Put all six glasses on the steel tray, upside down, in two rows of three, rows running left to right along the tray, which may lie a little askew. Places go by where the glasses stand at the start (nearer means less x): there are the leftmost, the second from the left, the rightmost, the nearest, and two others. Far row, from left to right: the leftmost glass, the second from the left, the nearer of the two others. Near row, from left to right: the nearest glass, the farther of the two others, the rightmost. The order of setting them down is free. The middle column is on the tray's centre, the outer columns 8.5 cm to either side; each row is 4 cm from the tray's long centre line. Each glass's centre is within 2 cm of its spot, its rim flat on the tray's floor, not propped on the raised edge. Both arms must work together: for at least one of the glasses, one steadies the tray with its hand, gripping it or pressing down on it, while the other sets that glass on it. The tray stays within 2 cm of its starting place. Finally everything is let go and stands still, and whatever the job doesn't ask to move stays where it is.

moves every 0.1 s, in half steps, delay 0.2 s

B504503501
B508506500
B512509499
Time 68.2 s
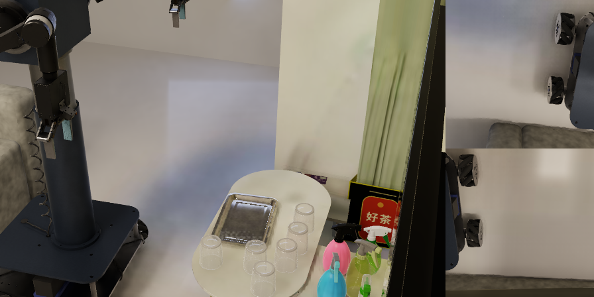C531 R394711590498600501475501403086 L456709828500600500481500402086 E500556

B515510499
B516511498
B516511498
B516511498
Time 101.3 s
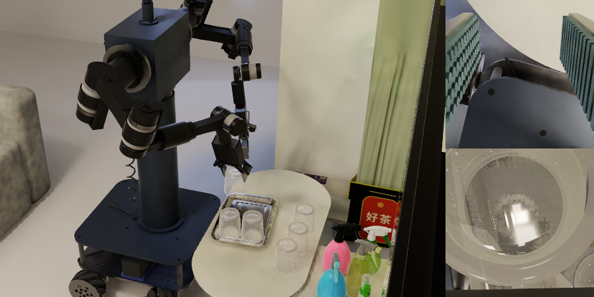C531 R513814723518591536590500456070 L522825775512599499495500400040 E500556

R506502530
R502502512
R501500504
hold
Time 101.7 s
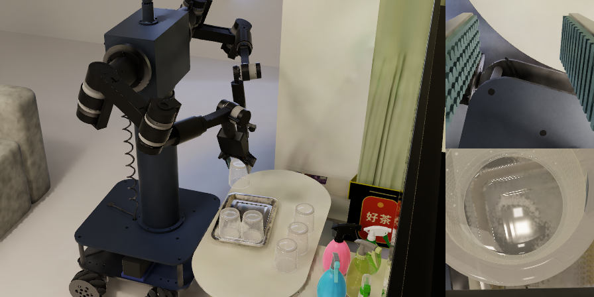C531 R516816731517592536590500457070 L522825776512599499496500400040 E500556

hold
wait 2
R501514502
R501528502
R501548504
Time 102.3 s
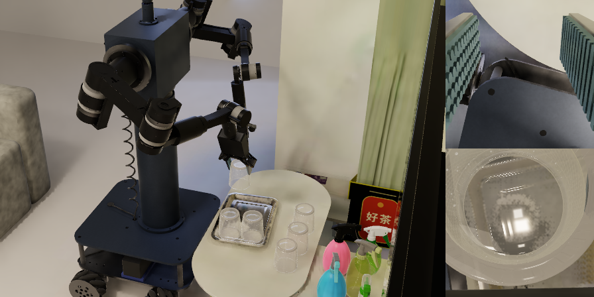C531 R516816732517592536590500457070 L522825776512599499496500400040 E500556

R504562505
R501568504
R499570503
R498560501
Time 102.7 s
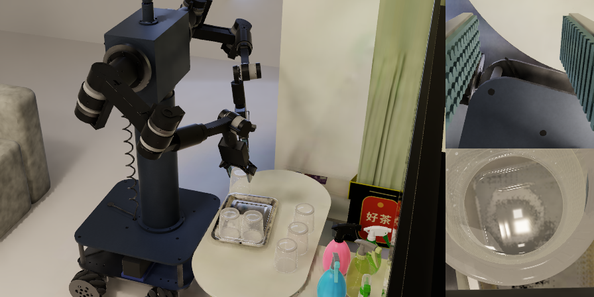C531 R516828732517592536590500457070 L522825776512599499496500400040 E500556

R499552503
R498538501
R498528501
R500516500
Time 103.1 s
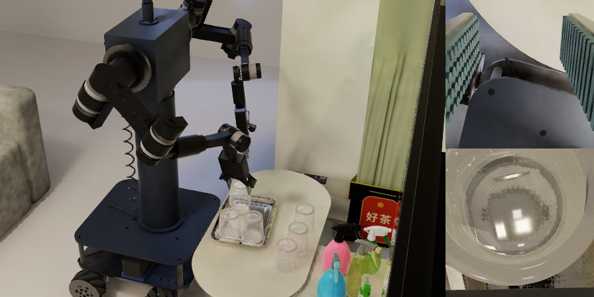C531 R516840732517592536590501457070 L522825776512599499496500400040 E500556

R500506500
R500502500500498500514
R500502500500500500514
R500502500500500500512
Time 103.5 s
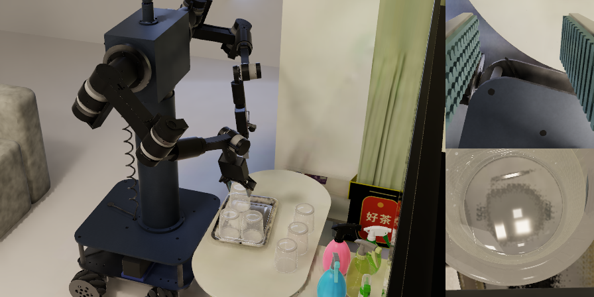C531 R516841732517592536591500458072 L522825776512599499496500400040 E500556

R500500500500500500505
R500500500
hold
R500492500
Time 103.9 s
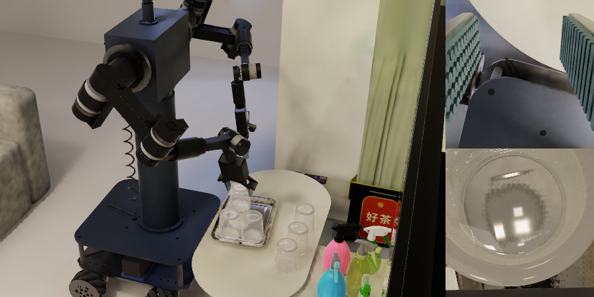C531 R516842732517592536591500458082 L522825776512599499496500400040 E500556

R500482500
R502448499
R502420499
R523424486502506499500
R540436474502512499500
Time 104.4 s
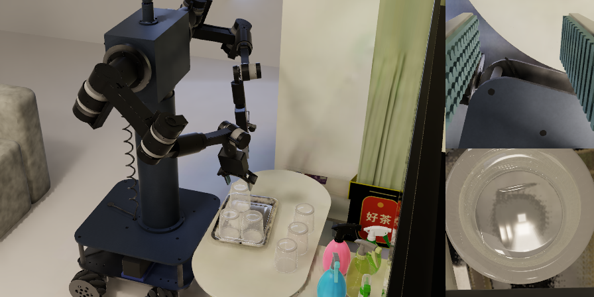C531 R516831734517591537591500458082 L522825776512599499496500400040 E500556

R568464457502524499500
R591490445501532497500
R600498438501532497500
R603498437503534497500
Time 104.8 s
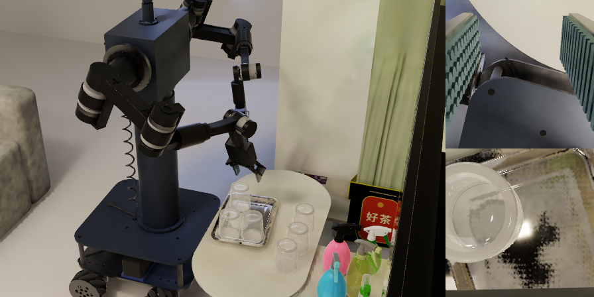C531 R529823725523591535583501444082 L522825776512599499496500400040 E500556

R601500437503536497500
R601502437501534497500
R603504437501534497500
R603506437503534497500
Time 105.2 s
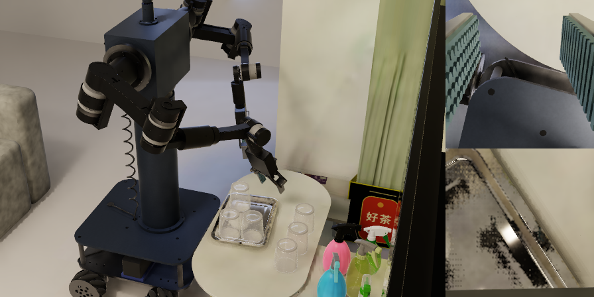C531 R551823710533590529565501424082 L522825776512599499496500400040 E500556

R590506447501530497500
R577508452501526497500
R549504476501516497500
R522502491500508500500
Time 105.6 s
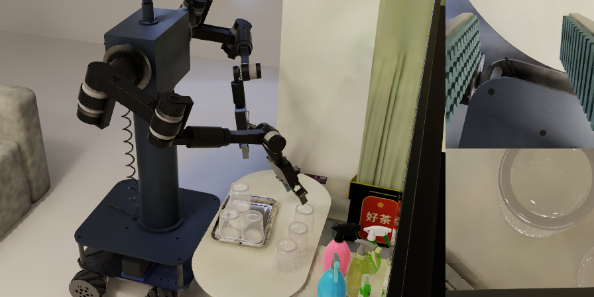C531 R571825698541589522546501411082 L522825776512599499496500400040 E500556

R509500495
hold
hold
hold
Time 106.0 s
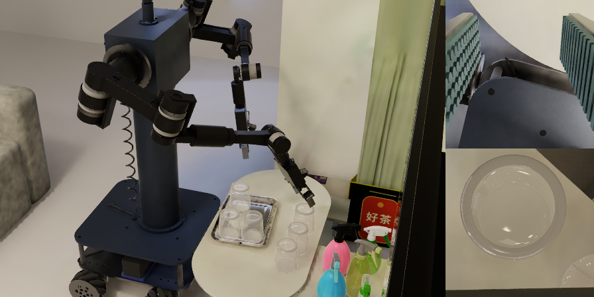C531 R574825696542588520542501409082 L522825776512599499496500400040 E500556

R498520501
R498538501
R497556499
R497568499
R498560501
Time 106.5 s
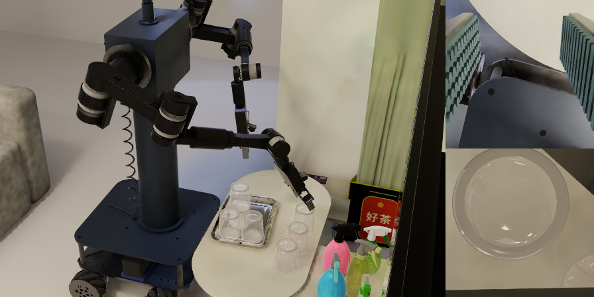C531 R574831696542588520542501409082 L522825776512599499496500400040 E500556

R499548503
R498530501
R497514503
R498504501500500500495
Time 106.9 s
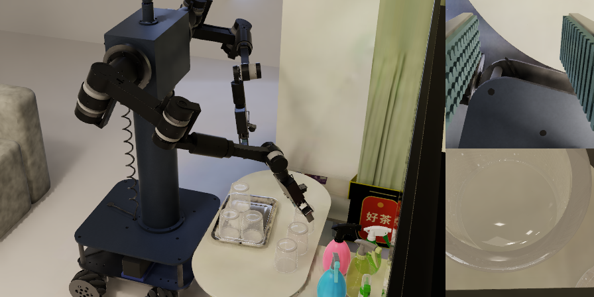C531 R574842696542589520542501409082 L522825776512599499496500400040 E500556

R500500500499500498495
R502498499499500498495
R501500497500500500492
R500500500500500500492
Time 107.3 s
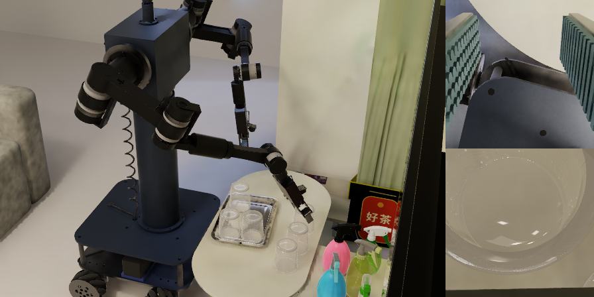C531 R574842697543588520543500410077 L522825776512599499496500400040 E500556

R500500500500500500492
R501500497500500500492
R500500500500500500495
R500490500500500500495
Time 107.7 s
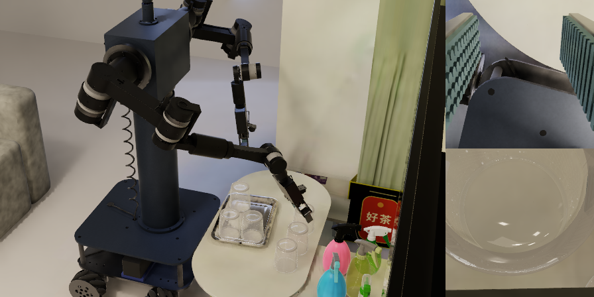C531 R574842696542588520542500409071 L522825776512599499496500400040 E500556

R500480500500500500495
R495438504500500500506
R490402508
R466390526499504498500
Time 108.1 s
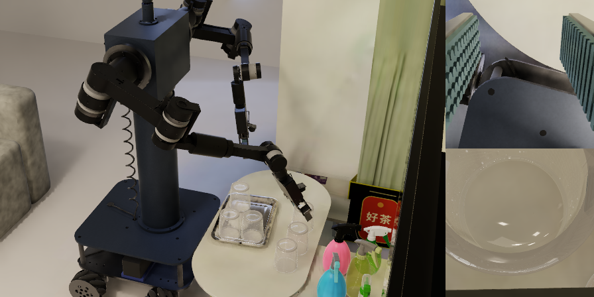C531 R572836698542589520542501409071 L522825776512599499496500400040 E500556

R443390544500508500500
R425424560497508499500
R416466565497510499500
R409492574497508499500
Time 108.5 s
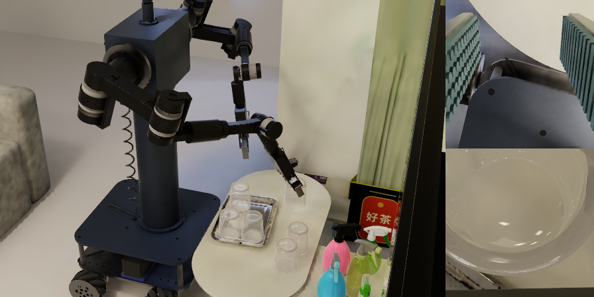C531 R562814707544588518536501407071 L522825776512599499496500400040 E500556

R408504572498510501500
R418508569500508500500
R429510559500506500500
R455508536
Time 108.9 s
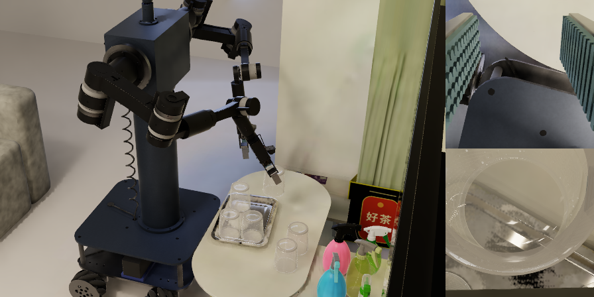C531 R544815721545588513527501404071 L522825776512599499496500400040 E500556

R477504520500502500500
R491502505
hold
hold
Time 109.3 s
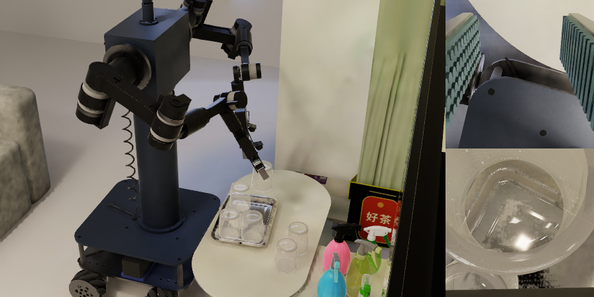C531 R537816726545589512525500403071 L522825776512599499496500400040 E500556

hold
hold
R503514501
R503528501
R501548502
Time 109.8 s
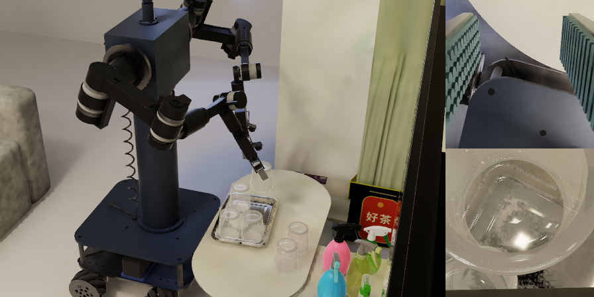C531 R537816726545589512525500403071 L522825776512599499496500400040 E500556

R503562501
R500570500
R498570501
R496562501
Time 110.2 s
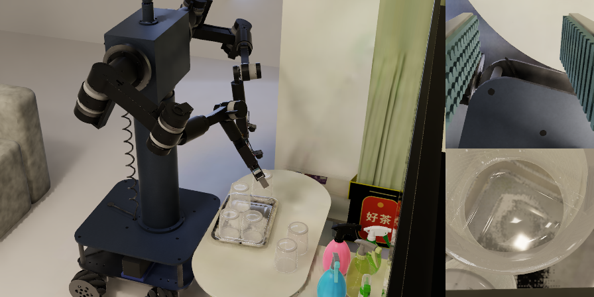C531 R538828726545589512525500403071 L522825776512599499496500400040 E500556

R498552501
R498538501
R498528501
R501516502
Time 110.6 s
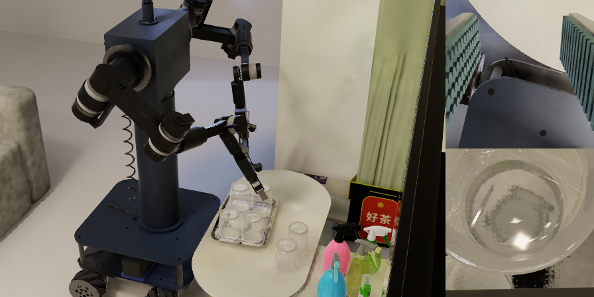C531 R537840725544589512525500403071 L522825776512599499496500400040 E500556

R501508502
R500502500500498500514
R498502501500498500514
R500502500500500500512
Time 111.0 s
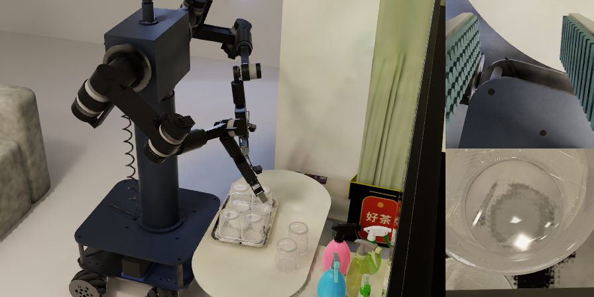C531 R538841726545589512526500403072 L522825776512599499496500400040 E500556

R500500500500500500505
hold
hold
R500490500
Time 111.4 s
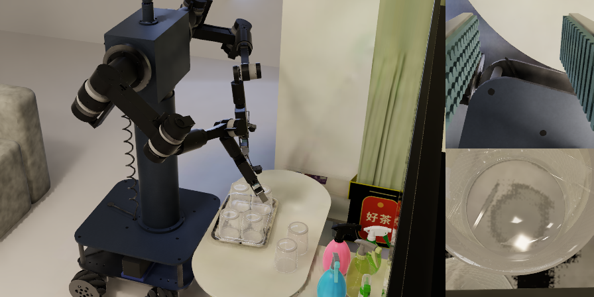C531 R537841727545589512526500403083 L522825776512599499496500400040 E500556

R500480500
R502448499
R501420496
R515424474498498501500
R526434451499494503500
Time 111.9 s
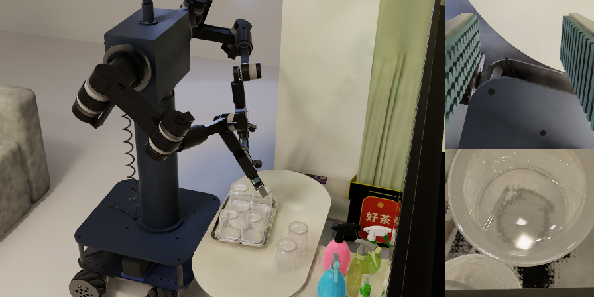C531 R537831728545588513527501404083 L522825776512599499496500400040 E500556

R540464417497490505500
R555490385497488505500
R558498376498488507500
R561500372497488509500
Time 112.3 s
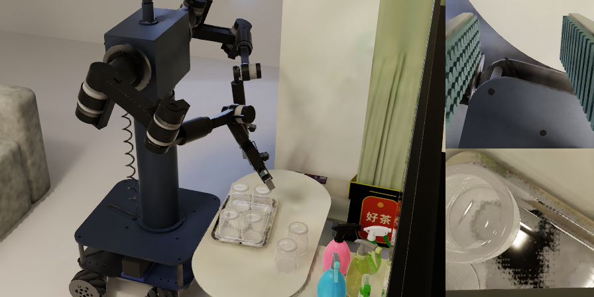C531 R544823712540590515535500406083 L522825776512599499496500400040 E500556

R563504372497488509500
R559506373499488509500
R553508386498490507500
R546508403497492505500
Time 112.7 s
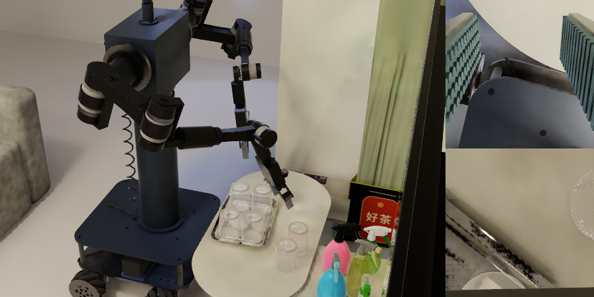C531 R557824684532593517547500412083 L522825776512599499496500400040 E500556

R528504438
R514502472501500502500
R506500492
hold
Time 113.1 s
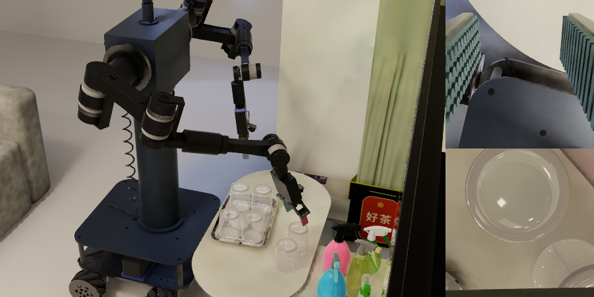C531 R564825669530594517550500413083 L522825775512599499496500400040 E500556

hold
hold
R501520502
R501538502
R499556504
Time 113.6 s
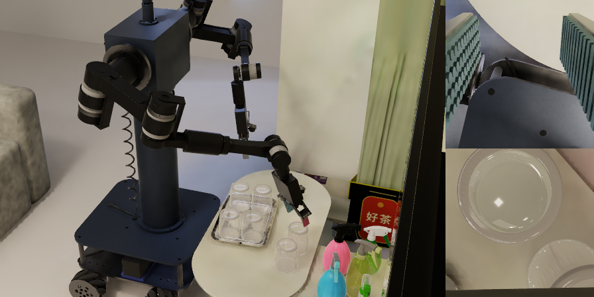C531 R565825669530594517549500413083 L522825775512599499496500400040 E500556

R499568504
R499560503
R498550501
R499530503
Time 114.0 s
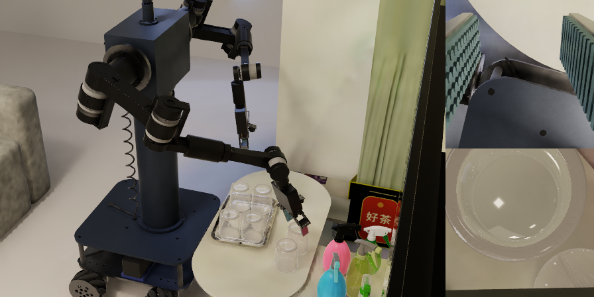C531 R564838669529594517549500413083 L522825775512599499496500400040 E500556

R499514503
R500504500500500500495
R500500500500500500495
R500498500500500500495
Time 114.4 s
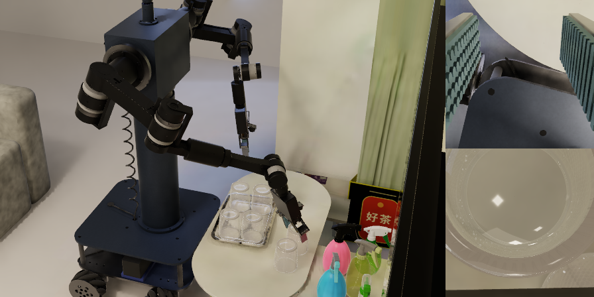C531 R564842669529594517549500413082 L522825775512599499496500400040 E500556

R500500500500500500492
R500500500500500500492
R500500500500500500492
R500500500500500500492
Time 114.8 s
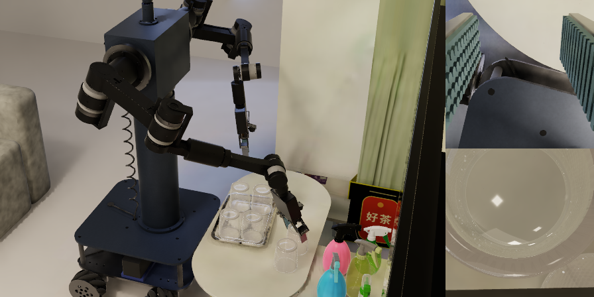C531 R564842669529594517549500413071 L522825775512599499496500400040 E500556

R500500500500500500495
R500490500500500500495
R500480500500500500506
R500438500
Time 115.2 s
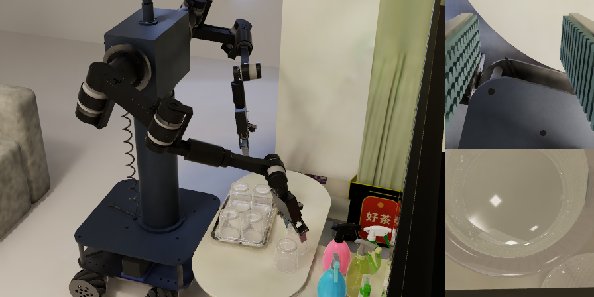C531 R564842669529594517550500413071 L522825775512599499496500400040 E500556

R499402503
R484390516500496500500
R468388532500494500500
R443428557499490498500
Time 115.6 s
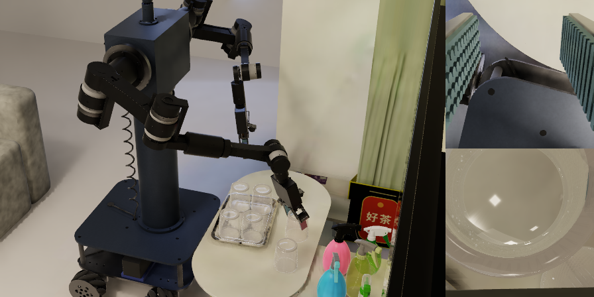C531 R563824672529594518551501414071 L522825776512599499496500400040 E500556

R422466583499488498500
R407492596500486500500
R406504598500484500500
R419510586498486501500
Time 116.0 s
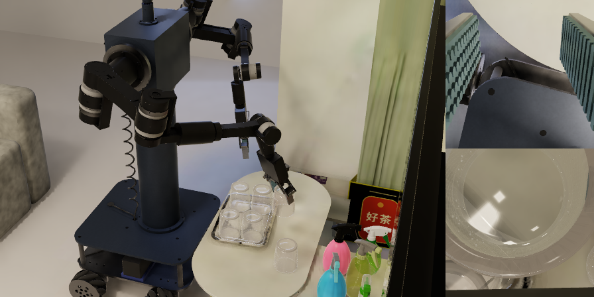C531 R548813689528594520558501418071 L522825776512599499496500400040 E500556

R428510576498488501500
R453506549500492500500
R478504522
R494500506
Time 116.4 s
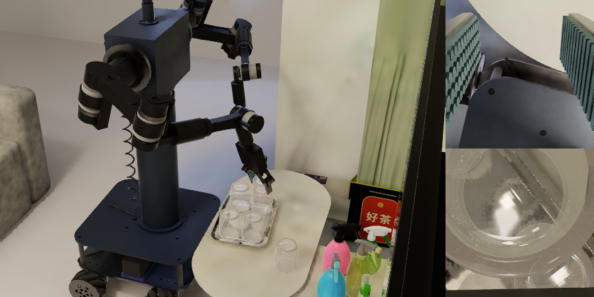C531 R532815705525594522564501423071 L522825776512599499496500400040 E500556

R499500503
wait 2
R500514500
R499528498
R497548499
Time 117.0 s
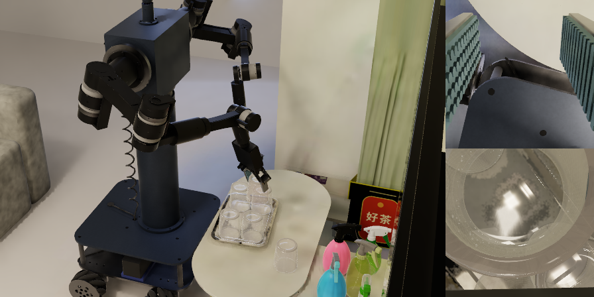C531 R532816705526594522564500423071 L522825776512599499496500400040 E500556

R497562499
R496568499
R498568501
R498562501
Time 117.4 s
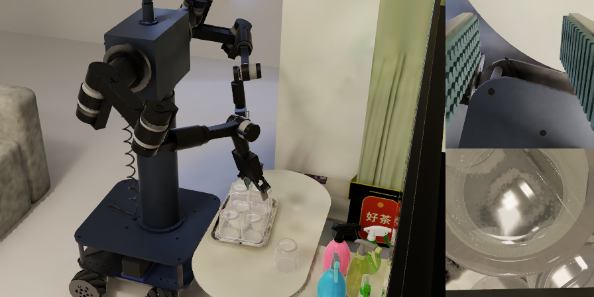C531 R531828704526594522564500423071 L522825776512599499496500400040 E500556

R497554503
R499540503
R499528503
R498514501
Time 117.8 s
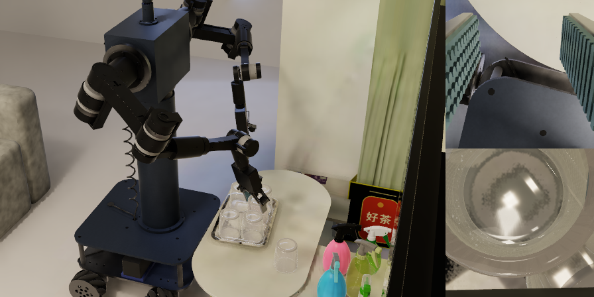C531 R531840704525594522564501423071 L522825776512599499496500400040 E500556

R498506501
R500502500500500500514
R500502500500500500514
R500502500500500500512
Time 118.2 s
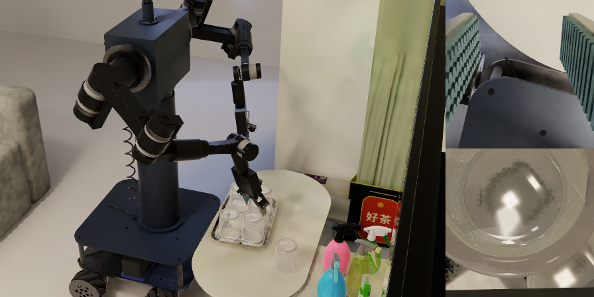C531 R531842704525594522564501423072 L522825776512599499496500400040 E500556

R500500500500500500505
hold
hold
R500492500
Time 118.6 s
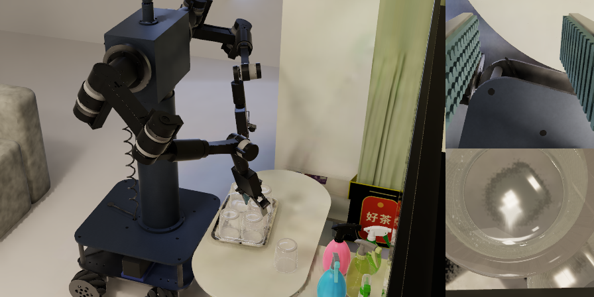C531 R531842704525594522564501423083 L522825776512599499496500400040 E500556

R500482500
R502448499
R501420497
R512424473
R519434449
